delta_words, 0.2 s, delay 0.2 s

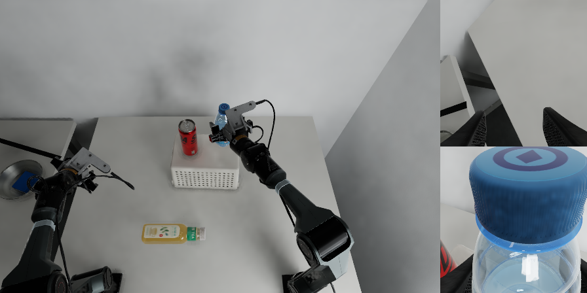R 17 683 556, -42 41 81, 89 1 45, 66. L -435 762 422, -15 72 67, 76 52 -39, 51. Camera 959, 1 83 56, 100 -2 0

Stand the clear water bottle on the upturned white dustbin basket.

R left 13 down 21 near 10 tipaway 1 ccw 1 close 41 L left 129 down 41 near 27 tipnear 19 ccw 1 tipleft 7 close 1
